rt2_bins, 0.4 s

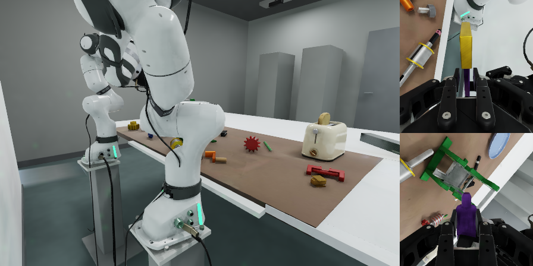R 173 26 298, 81 13 -57, 38 62 68, 30. L 196 -3 309, -49 -40 -78, -80 -15 58, 25. Camera -346 -914 327, 62 75 -22, 77 -64 0

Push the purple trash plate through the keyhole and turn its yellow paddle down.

0 128 128 128 128 128 128 255 128 128 128 128 128 128 182
